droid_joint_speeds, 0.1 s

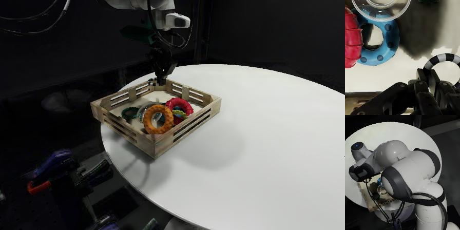R joints 1 27 17 -117 -14 141 27, 562 186 86, -2 -1 -100, -3 100 -1, 11. Camera 166 -326 359, 56 64 -53, 75 -66 1

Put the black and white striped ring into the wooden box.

[0.00, -0.01, 0.00, 0.00, 0.00, -0.01, 0.00, 1.00]
